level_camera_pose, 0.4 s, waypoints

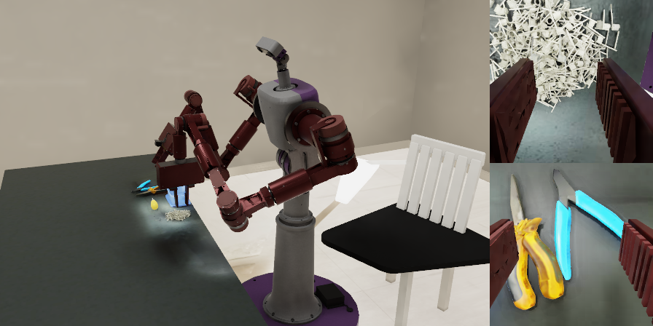R -354 711 1950, -54 82 -21, -37 0 93, 51. L -227 766 1684, -2 100 5, 92 -1 40, 29. Base. Camera 820, 0 34 94, 100 0 0
R411678738446582479463500593051 L443691671498600505592499540029 B500500500

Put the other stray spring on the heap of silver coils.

R411678737446582479463500593050 L444678665491598520591500541060
